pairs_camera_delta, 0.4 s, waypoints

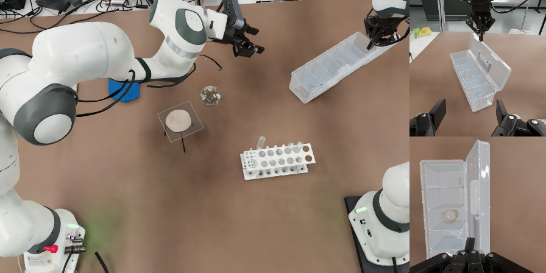R 563 -308 1115, 1 44 90, 57 74 -37, 0. L 166 -296 1022, 86 8 50, 17 89 -43, 70. Camera 1117, -2 -44 -90

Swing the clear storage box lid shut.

R: position x=+24 y=+50 z=-13 rotation rx=+0.1 ry=-0.1 rz=+0.0 | L: position x=+0 y=+0 z=+0 rotation rx=+0.0 ry=+0.1 rz=+0.0 grip=+1
